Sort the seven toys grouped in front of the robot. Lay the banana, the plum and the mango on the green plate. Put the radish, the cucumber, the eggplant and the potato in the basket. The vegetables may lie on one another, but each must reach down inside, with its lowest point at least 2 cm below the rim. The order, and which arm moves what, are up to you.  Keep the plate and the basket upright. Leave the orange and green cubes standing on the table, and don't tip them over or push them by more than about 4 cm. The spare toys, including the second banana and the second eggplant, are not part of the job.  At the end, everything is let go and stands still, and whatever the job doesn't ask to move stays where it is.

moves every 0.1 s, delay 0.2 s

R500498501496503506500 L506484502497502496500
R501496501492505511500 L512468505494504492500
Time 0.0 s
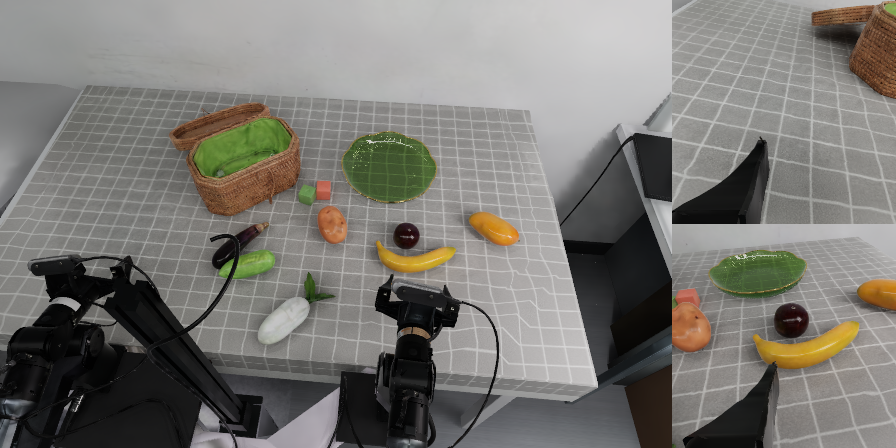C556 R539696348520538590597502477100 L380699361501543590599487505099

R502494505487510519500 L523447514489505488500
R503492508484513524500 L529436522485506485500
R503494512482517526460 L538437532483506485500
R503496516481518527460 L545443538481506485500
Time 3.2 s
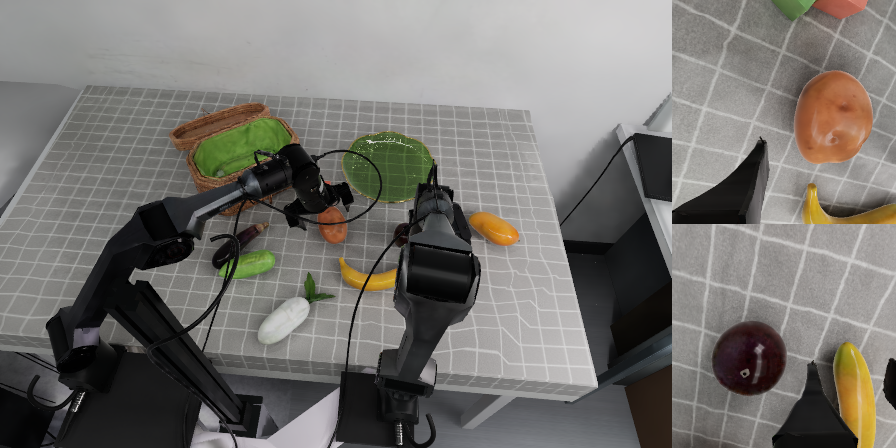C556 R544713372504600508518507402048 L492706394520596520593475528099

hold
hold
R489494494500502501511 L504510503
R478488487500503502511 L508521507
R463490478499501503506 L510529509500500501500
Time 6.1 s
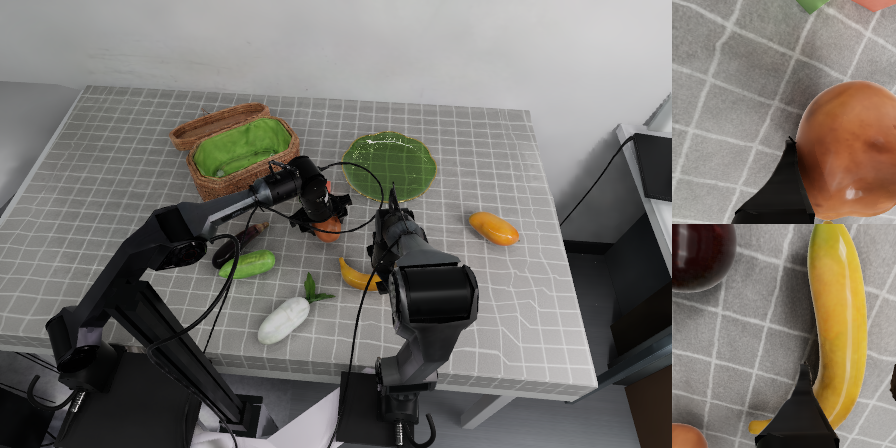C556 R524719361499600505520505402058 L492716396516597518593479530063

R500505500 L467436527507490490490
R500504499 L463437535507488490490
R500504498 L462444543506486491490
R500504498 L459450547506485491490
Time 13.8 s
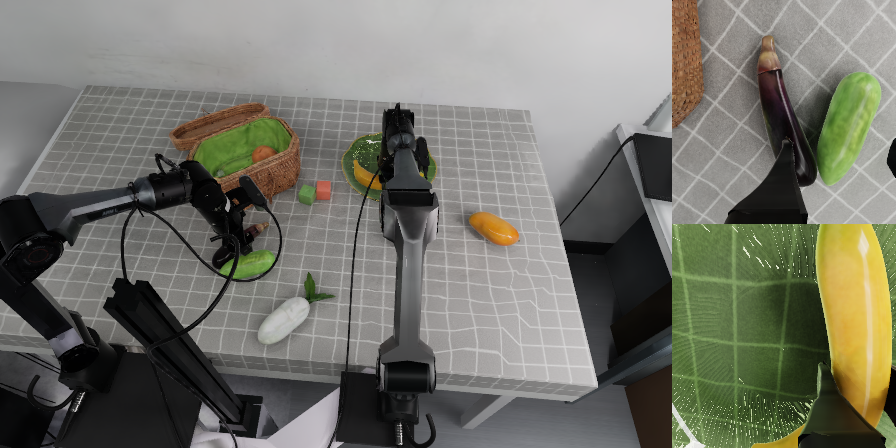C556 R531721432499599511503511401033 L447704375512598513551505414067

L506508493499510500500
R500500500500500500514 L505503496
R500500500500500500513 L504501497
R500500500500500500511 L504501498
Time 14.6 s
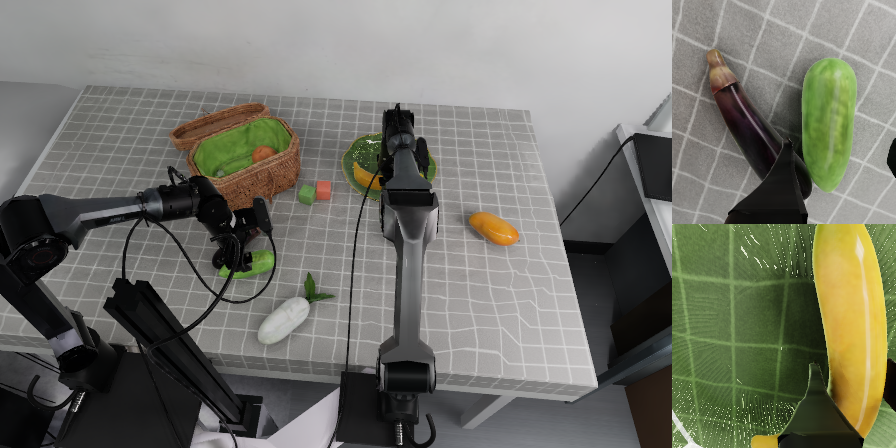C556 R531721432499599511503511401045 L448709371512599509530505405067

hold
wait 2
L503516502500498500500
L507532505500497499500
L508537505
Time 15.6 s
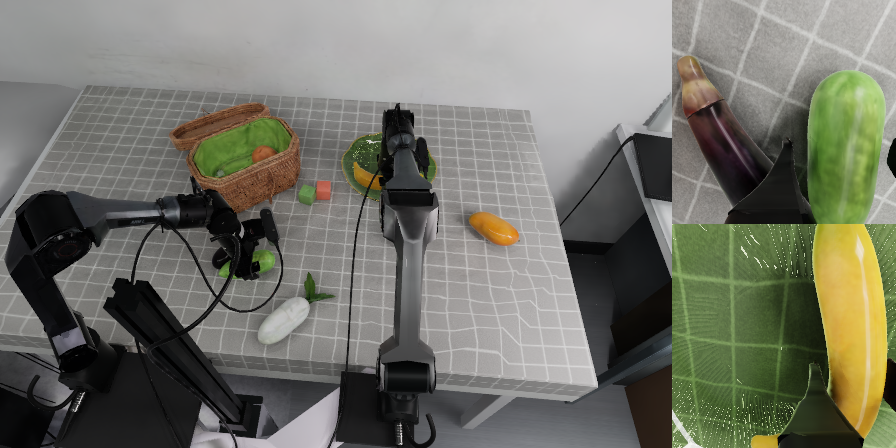C556 R531721432499599511503511401045 L451721372512599509531505405067

hold
L500500500500499500460
L500501500500499500460
L500501500500499500460
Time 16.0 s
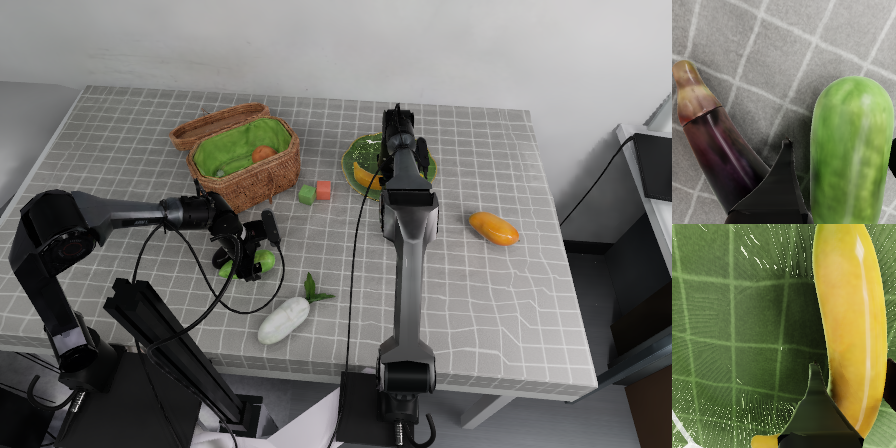C556 R531721432499599511503511401045 L451722372513599509531505405059

L500500500500499500460
L500500500500500500460
L500501500500500500460
R500489500502500500500 L502490500
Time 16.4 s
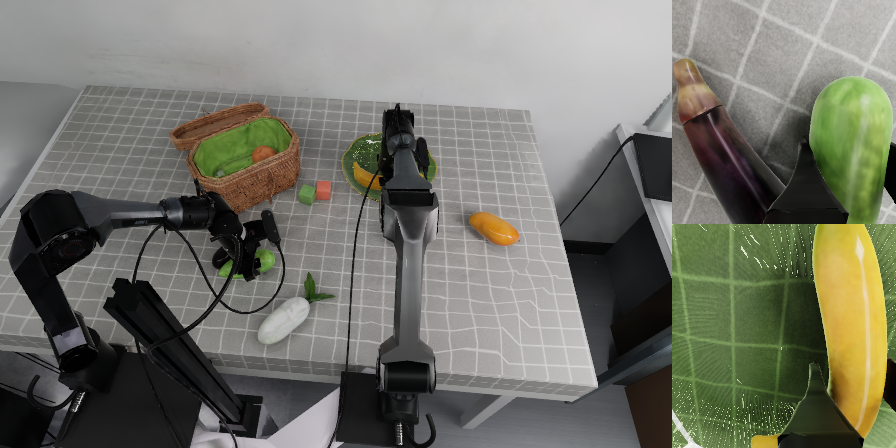C556 R531721432499599511503511401045 L451722372513599509532505405045

R500478499504500500500 L505479500
R504464496506502500500 L506464505501497498490
R508452493508504500500 L507451511503493496490
R526453482507509500500 L501440526505484494490
R544457472505515500500 L494434539506477493490
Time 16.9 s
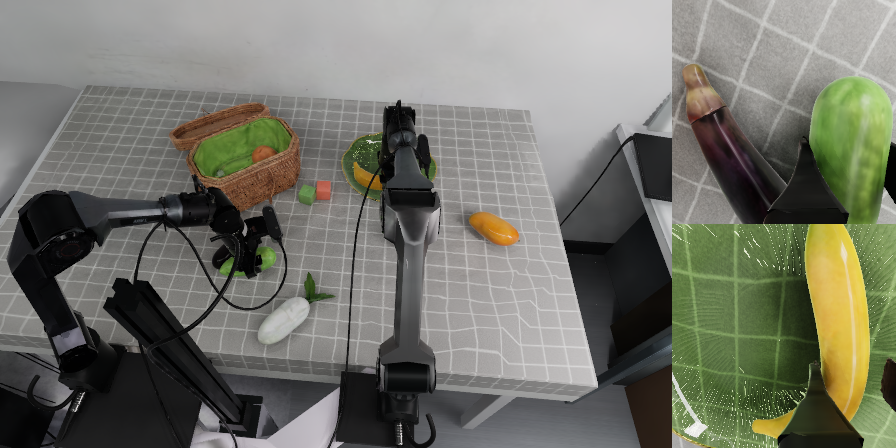C556 R531715430499599513503513401045 L453717372513599509534504406045

R561469464503521501540 L485435552505471493490
R569478462502524501540 L478439558505468493490
R571486461502525501530 L475445563505466493490
R571491461501525501511 L472451565505466494490
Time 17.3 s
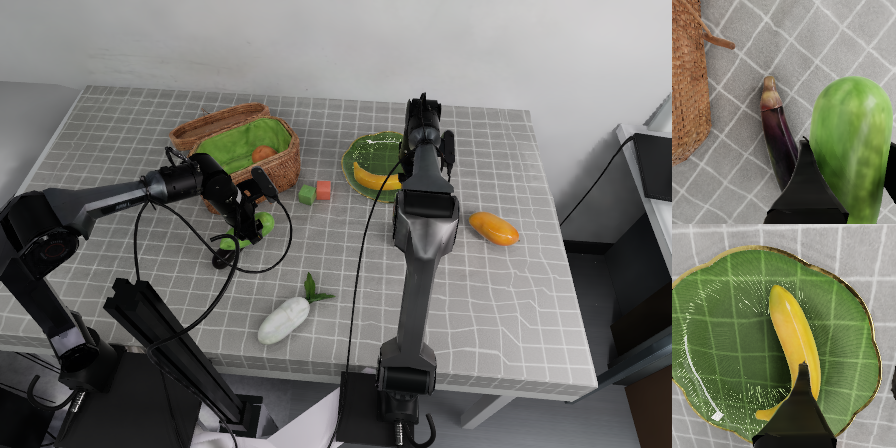C556 R544703421501599517489517402070 L453699384517597518557505418045

R571495461500526501500 L471460569504466494490
R571499462500526501500 L469468570504466495490
R569503463499526502500 L468479572503467495490
R568506465498526502500 L468486573503467495490
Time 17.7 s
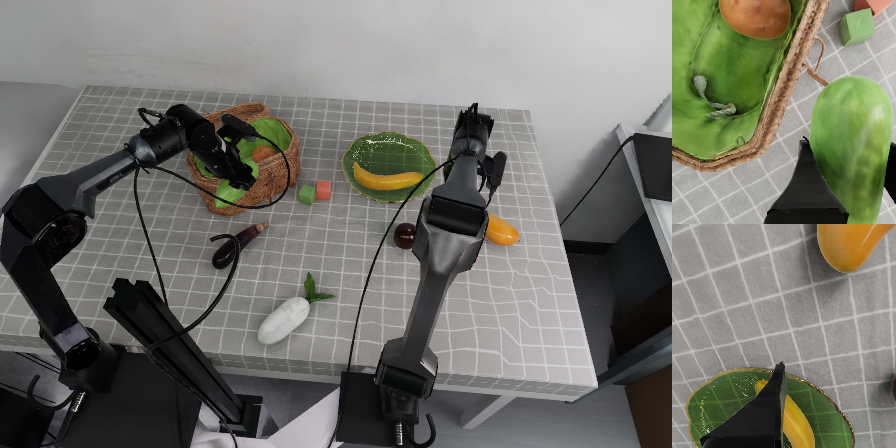C556 R567701407504599514463515408090 L446684406516594529584503446044

R554511473497521503500 L472497562503473496490
R541516480495517504500 L476506552502478497490
R522512489496510503500 L484504530501487498490
R510506495498505502500 L491499515501493499490
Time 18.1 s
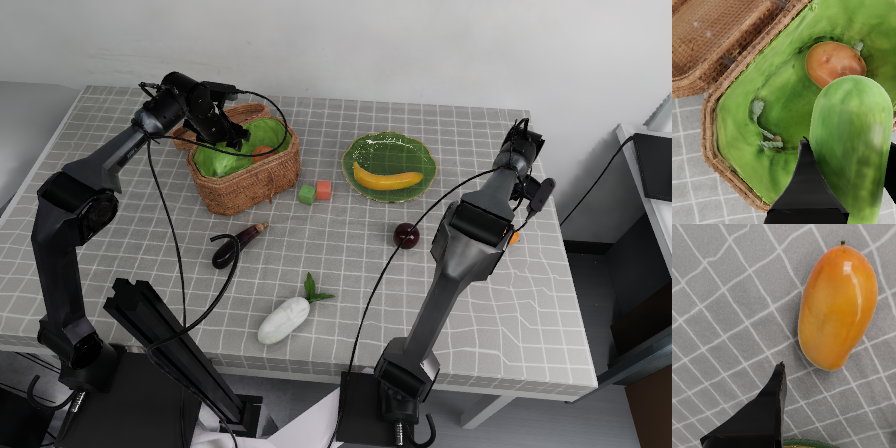C556 R588703396506599511440512421090 L437683429510593536597499477044

R504500499 L494494505
R503498500 L496491502
R503498500 L495491502
R503499500 L495491502
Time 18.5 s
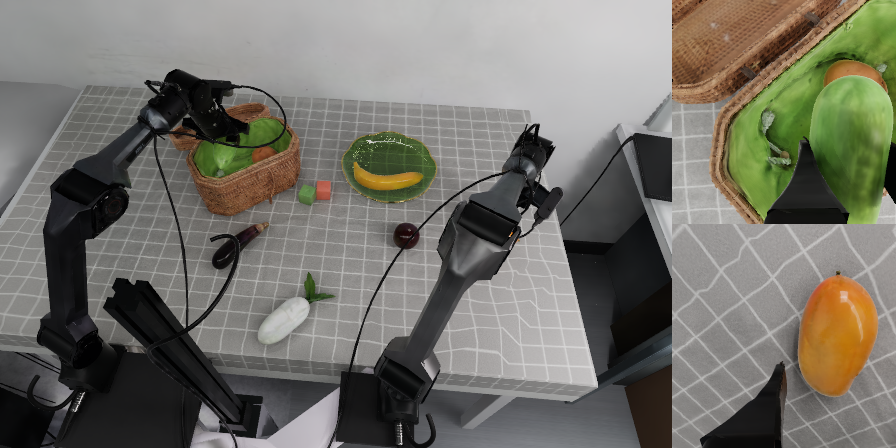C556 R591706394504600508436509423090 L435685434508593537599497485044

R502499499 L496492502
L496494501
L497496501
L498497500
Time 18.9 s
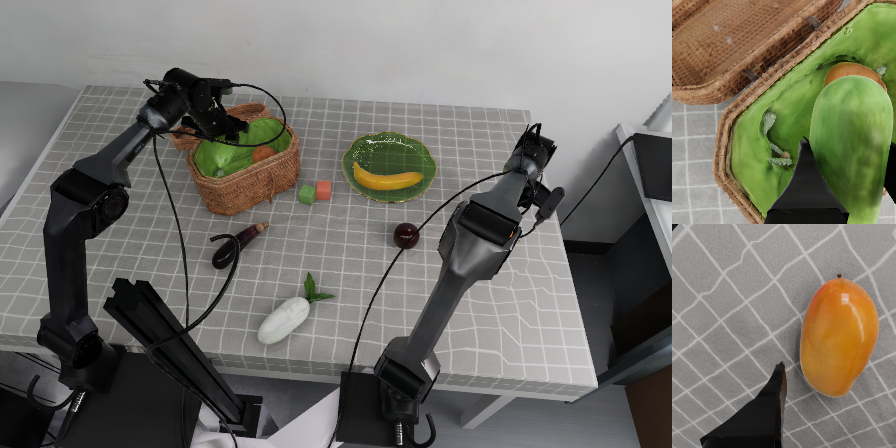C556 R592706394504600508436509424090 L435684435508592537599498485044

L499497500
L500498500
hold
hold
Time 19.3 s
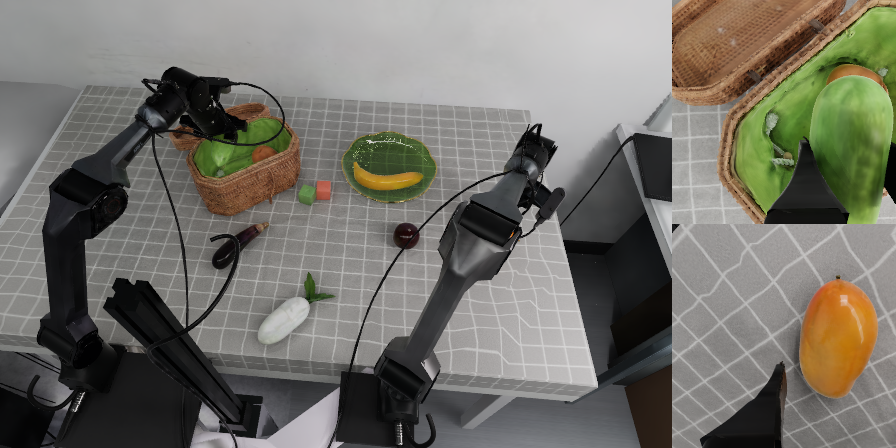C556 R592706394504600507435508424090 L434684435507592538599498486044

hold
R500518500500506501500 L501513502499499501490
R501536500500512502500 L502527505498497501490
R501544500500511501500 L503541507497496501490
R501543501500506501500 L504553508496497501490
R501526502 L504559508495498502490
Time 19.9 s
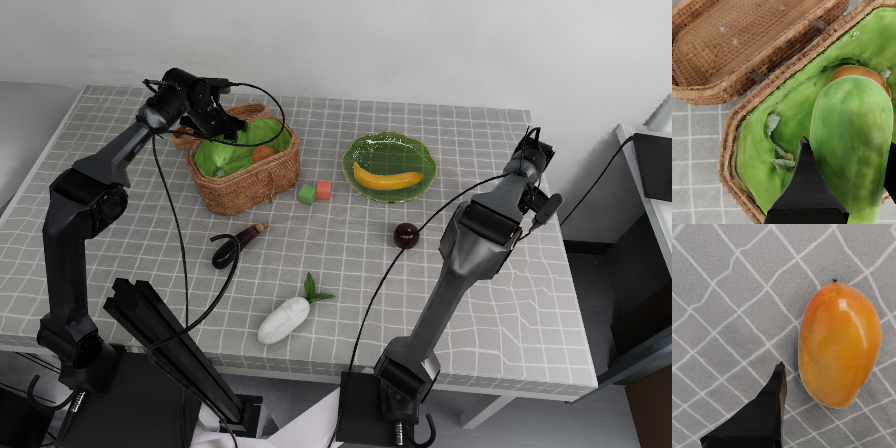C556 R592711394504600506430507429090 L434686435506592538599498488044

R501512502 L504559508495499502490
R501505502 L503556508495499502490
R500503501 L502554507495499502490
R500503501 L501545506496499502490
